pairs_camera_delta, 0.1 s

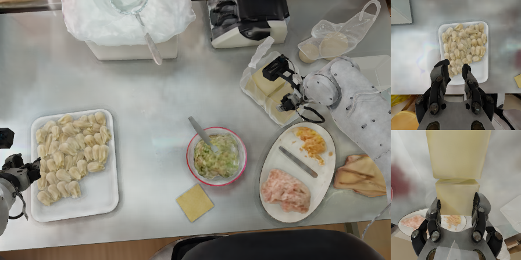R 275 -87 1005, -18 10 98, 75 -63 20, 73. L -406 83 826, -4 -31 95, 100 -7 2, 29. Camera 1005, 0 -30 -95

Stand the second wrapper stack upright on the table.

R: position x=-1 y=-3 z=-17 rotation rx=-0.2 ry=+0.1 rz=-0.1 grip=-13 | L: position x=+0 y=+0 z=+0 rotation rx=-0.1 ry=+0.0 rz=+0.0 grip=+1
